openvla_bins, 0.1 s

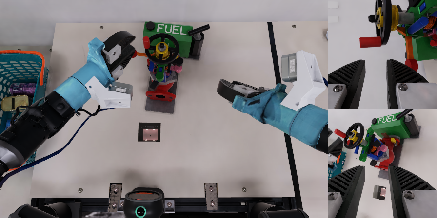R 137 -46 470, -52 -43 74, 82 0 58, 31. L -82 -150 530, 59 -69 43, -13 44 89, 29. Camera 709, -1 -28 -96

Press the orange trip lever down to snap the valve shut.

135 132 134 121 124 140 85 128 128 128 128 128 128 82
